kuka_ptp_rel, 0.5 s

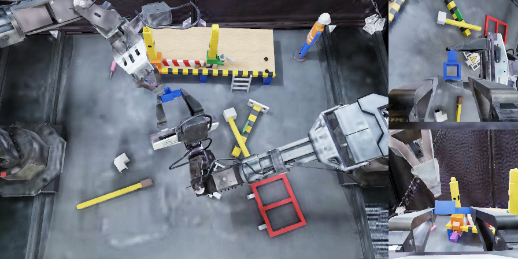R joints 12 38 -2 83 -88 -45, 100 64 192, 94 33 7, 33 -93 -14, 49. L joints 32 -6 16 -32 64 12, 109 92 231, -26 -50 -83, -81 -36 47, 41. Camera -177 20 787, 31 -1 -95, -3 -100 0

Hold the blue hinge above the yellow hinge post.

R: PTP_REL {A1 0.01, A2 -0.01, A3 -0.01, A4 0.10, A5 -0.04, A6 -0.02}
R: GRIP(5.6)
L: PTP_REL {A1 -0.15, A2 0.89, A3 0.75, A4 -0.92, A5 -1.41, A6 0.85}
L: GRIP(42.3)
